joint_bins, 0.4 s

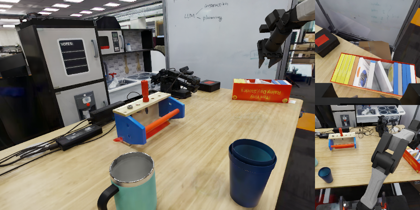R joints -43 118 96 -20 14 13, 380 -390 191, 37 -65 -66, -87 -49 -1, 40. Camera 238 587 342, 61 -71 -36, -77 -64 -5

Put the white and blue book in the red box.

131 97 99 120 113 112 138
